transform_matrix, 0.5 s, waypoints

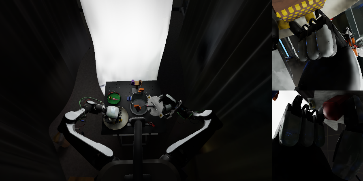R 351 -138 212, -36 77 54, -91 -42 -1, 26, tips 40 97 69, 43 48 76, 23 76 1, 39 72 -12, 53 71 -25. L 313 180 16, -70 -7 -71, 7 -100 3, 18, tips 34 -94 75, 36 -54 81, 15 -76 10, 30 -76 -4, 44 -76 -15. Camera -127 35 1157, 54 -3 -84, -4 -100 1
right matrix: -0.218 -0.909 -0.356 0.351 0.489 -0.418 0.766 -0.138 -0.844 -0.008 0.536 0.212; gripper: 0.026; thumb: 0.040 0.097 0.069; index: 0.043 0.048 0.076; middle: 0.023 0.076 0.001; ring: 0.039 0.072 -0.012; little: 0.053 0.071 -0.025
left matrix: 0.709 0.066 -0.702 0.313 0.023 -0.997 -0.070 0.180 -0.705 0.033 -0.708 0.016; gripper: 0.018; thumb: 0.034 -0.094 0.075; index: 0.036 -0.054 0.081; middle: 0.015 -0.076 0.010; ring: 0.030 -0.076 -0.004; little: 0.044 -0.076 -0.015

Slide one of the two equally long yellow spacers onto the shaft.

right matrix: -0.217 -0.908 -0.357 0.352 0.490 -0.418 0.765 -0.138 -0.844 -0.009 0.536 0.212; gripper: 0.000; thumb: 0.040 0.097 0.068
left matrix: 0.709 0.061 -0.703 0.313 0.021 -0.998 -0.065 0.180 -0.705 0.031 -0.708 0.015; gripper: 0.031; thumb: 0.033 -0.097 0.075; index: 0.036 -0.052 0.082; ring: 0.031 -0.076 -0.004
